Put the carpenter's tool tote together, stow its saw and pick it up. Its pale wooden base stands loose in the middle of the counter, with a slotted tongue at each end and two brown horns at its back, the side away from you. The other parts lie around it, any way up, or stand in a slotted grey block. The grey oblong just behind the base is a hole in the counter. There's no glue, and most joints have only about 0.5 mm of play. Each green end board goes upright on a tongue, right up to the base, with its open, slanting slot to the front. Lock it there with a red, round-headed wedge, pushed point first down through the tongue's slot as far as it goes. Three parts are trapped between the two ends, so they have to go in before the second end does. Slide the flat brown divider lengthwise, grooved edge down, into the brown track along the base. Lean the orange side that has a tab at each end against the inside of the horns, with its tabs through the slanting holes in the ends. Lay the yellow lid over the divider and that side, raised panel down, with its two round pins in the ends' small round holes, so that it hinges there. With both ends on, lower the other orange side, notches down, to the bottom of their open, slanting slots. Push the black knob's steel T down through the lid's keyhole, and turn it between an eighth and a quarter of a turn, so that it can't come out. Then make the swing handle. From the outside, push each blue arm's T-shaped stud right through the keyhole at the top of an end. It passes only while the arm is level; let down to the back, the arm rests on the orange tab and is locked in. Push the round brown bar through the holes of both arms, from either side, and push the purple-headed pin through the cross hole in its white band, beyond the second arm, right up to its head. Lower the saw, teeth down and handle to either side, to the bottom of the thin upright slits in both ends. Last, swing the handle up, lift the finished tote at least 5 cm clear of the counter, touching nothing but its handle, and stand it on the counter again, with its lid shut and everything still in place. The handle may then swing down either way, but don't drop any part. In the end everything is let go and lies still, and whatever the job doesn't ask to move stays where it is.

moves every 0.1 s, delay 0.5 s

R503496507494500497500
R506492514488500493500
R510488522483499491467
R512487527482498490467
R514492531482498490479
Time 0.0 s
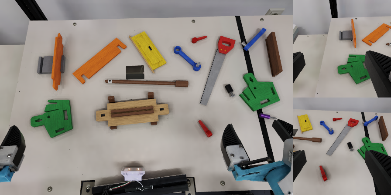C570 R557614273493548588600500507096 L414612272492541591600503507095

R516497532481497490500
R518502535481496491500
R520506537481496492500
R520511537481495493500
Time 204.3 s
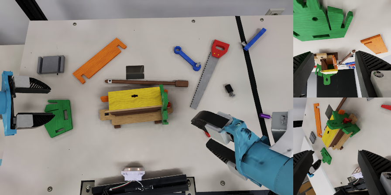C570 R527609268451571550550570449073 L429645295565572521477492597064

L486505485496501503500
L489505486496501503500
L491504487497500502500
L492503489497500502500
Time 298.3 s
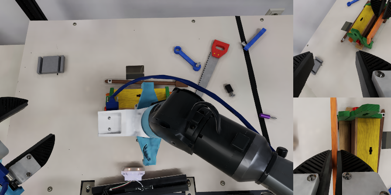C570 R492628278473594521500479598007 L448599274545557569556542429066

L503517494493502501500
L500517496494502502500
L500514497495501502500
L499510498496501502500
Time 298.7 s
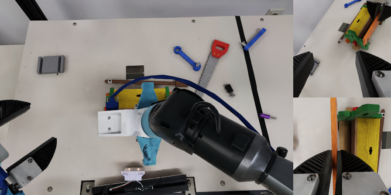C570 R492628278473594521500479598007 L449599272547557568557539428066

L499505500
L499502501
hold
hold
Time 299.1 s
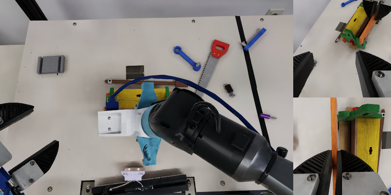C570 R492628278473594521500479598007 L449602271548559565555537425066

hold
hold
R500502501
R499505501
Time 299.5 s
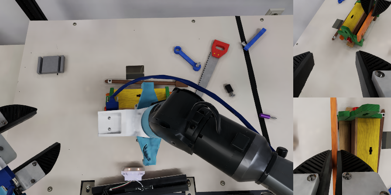C570 R492628278473594521500479598007 L449604271548562563554536424066

R499508501500500501494
R500509501
R500507501
R500504500
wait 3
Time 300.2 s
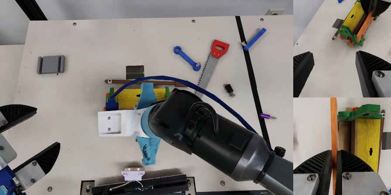C570 R492630278473594521500478598007 L449604271548562563554536424066

R501501500
R502501500
R502502501
R501503502
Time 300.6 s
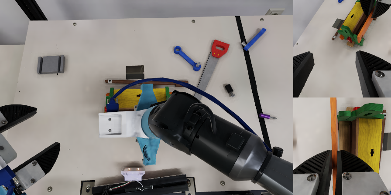C570 R492631278473594521499478598007 L449604271548562563554536424066

R501504502
R501505502
R501505502
R501506502
R501507502
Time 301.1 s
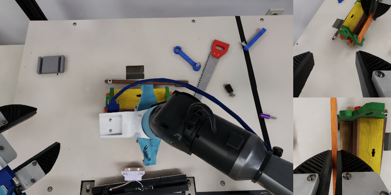C570 R492631278472594521499478598007 L449604271548562563554536424066

R502509503
R502508503
R503509502
R503509502
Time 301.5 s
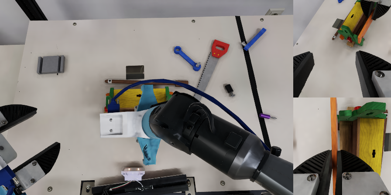C570 R492633278472594521499478598007 L449604271548562563554536424066

R502508501
R502506501
R501503500
R502502500
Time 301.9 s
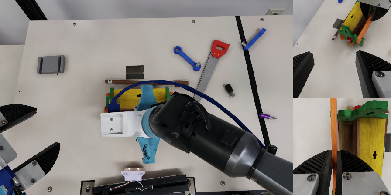C570 R492635279472594521500478598007 L449604271548562563554536424066

R502502500
R502502500
hold
hold
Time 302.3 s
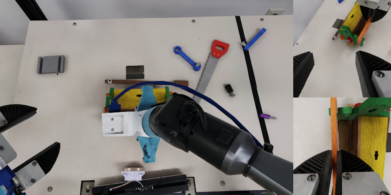C570 R492636279472594521500478598007 L449604271548562563554536424066

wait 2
R500500499500500501494
R499500499500500502494
R499502500
R499503500
R499503500
R499504500
R499505501
R499506501
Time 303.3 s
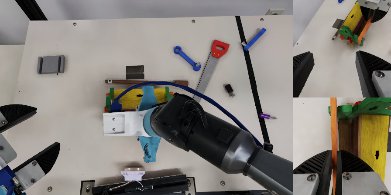C570 R492637280472594521500478598007 L449604271548562563554536424066

R500508501
R500509502
R501507501
R501508502
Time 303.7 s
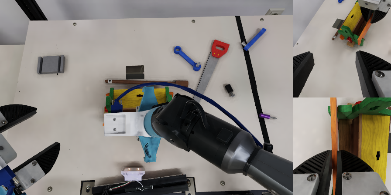C570 R492638280471593521500478598007 L449604271548562563554536424066

R501508502
R501507502
R501508502
R501509502
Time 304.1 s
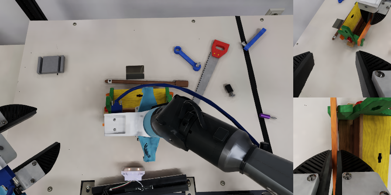C570 R492640280470593521500478598007 L449604271548562563554536424066

R502507501
R502507501
R501508502
R501508502
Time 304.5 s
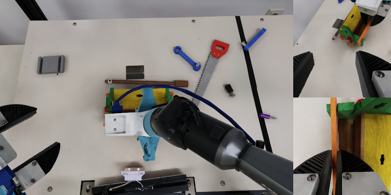C570 R491642281470593521500478598007 L449604271548562563554536424066

R501510502
R501512503
R502511502
R502510502
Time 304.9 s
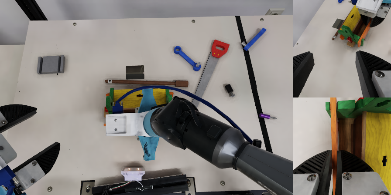C570 R491644281470593521500478598007 L449604271548562563554536424066

R502508502
R500500500500500500494
hold
hold
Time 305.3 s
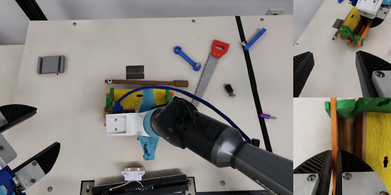C570 R491645281470593521500478598007 L449604271548562563554536424066

hold
R501504501
R501506501500500501494
R502509502501500502494
R502511502
R502511502
R502511502
R502511502
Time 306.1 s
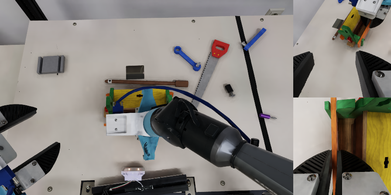C570 R491645281469593521500478598007 L449604271548562563554536424066

R502510502
R502511502
R502510502
R502510502
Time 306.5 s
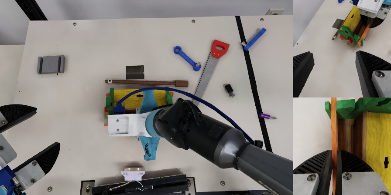C570 R491645281467592521500477597007 L449604271548562563554536424066

R502510502
R502511502500500500517
R502511502500500500517
R502510502500500499513
R500502502
R499498502
R499498502
R499498502
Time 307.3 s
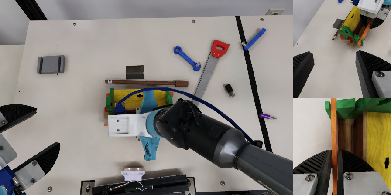C570 R491647281467592521500477597015 L449604271548562563554536424066

R499498502
R499498501
R503488499
R507478497
R509473496
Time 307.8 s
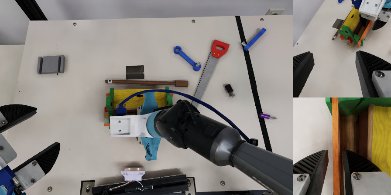C570 R492649281468592521500478598023 L449604271548562563554536424066

R509474495
R520466489498503501500
R532456483497506501500
R545454483496513500500
R553458485494517499500
R554469492493520498523
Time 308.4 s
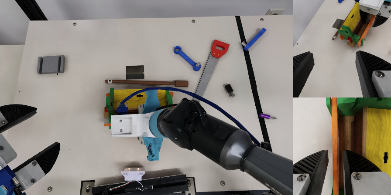C570 R493644281467592521500477597023 L449604271548562563554536424066

R551477497493521497523
R536485498495516497514
R534489500494517497500
R536490503494519497500
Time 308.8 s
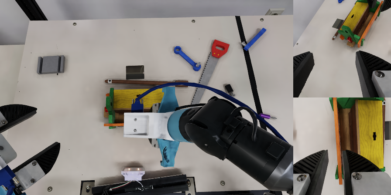C570 R503631277467592522509479597023 L449604271548562563554536424066

R538491510495522498500
R537491515496523498500
R536493521497524499500
R535496524497525499500
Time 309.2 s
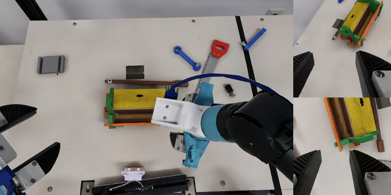C570 R517624277475594523529485595045 L449604271548562563554536424066

R536502525496524498500
R536506525495524497500
R526506516496516498500
R527509514494515498500
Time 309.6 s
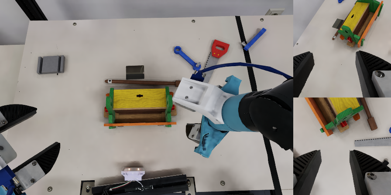C570 R529621281482595524551488585046 L449604271548562563554536424066

R529512515493516498500
R526511513494514498500
R527515511492514498500
R530519511491515497500
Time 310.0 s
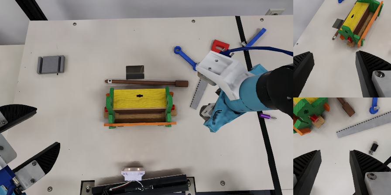C570 R540621290490596525572489569046 L449604271548562563554536424066

R528519510491514498500
R528523507490513498500
R527526505489512498500
R527528504489511498500
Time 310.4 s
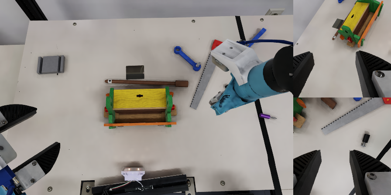C570 R548625296495598521582491556046 L449604271548562563554536424066

R522526505491509498500
R516522507494506499500
R511518508497504499500
R509514508499503499500
